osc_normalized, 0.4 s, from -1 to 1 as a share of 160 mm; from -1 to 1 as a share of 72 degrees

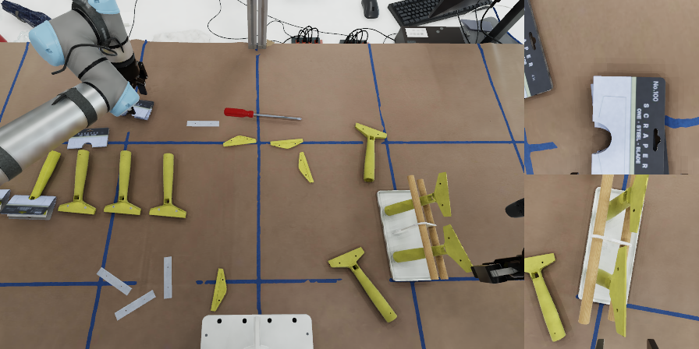R 211 -429 225, 0 0 -100, 16 -99 0, 41. L 718 363 37, -16 6 -99, 96 -23 -17, 82. Camera 188 6 779, 36 -2 -93, -2 -100 2

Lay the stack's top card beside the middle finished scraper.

[0.000, 0.000, 0.000, 0.000, 0.000, 0.000, 0.08, -0.006, 0.001, -0.034, -0.003, 0.000, 0.000, -0.88]
